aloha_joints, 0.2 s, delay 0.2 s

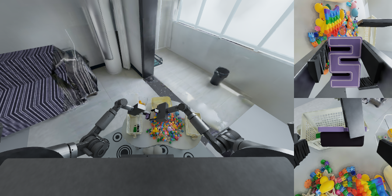R joints 122 -79 -107 -57 56 63 -66, 536 -42 207, 14 75 -64, 98 -18 0, 96. L joints 54 104 -85 -50 -30 64 -15, 559 -2 198, 8 -78 -63, -11 -63 77, 39. Torso joints 11. Base. Camera 62 -2 1029, 64 0 -77, 0 -100 0
[0.942, 1.812, -1.491, -0.879, -0.527, 1.123, -0.259, 0.41, 2.121, -1.371, -1.864, -1.000, 0.979, 1.097, -1.155, 1.00, 0.011, 0.000, 0.000, 0.000]

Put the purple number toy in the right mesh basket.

[0.942, 1.812, -1.491, -0.879, -0.527, 1.123, -0.259, 0.26, 2.152, -1.423, -1.877, -0.870, 0.981, 1.026, -1.217, 0.59, 0.011, 0.000, 0.000, 0.000]
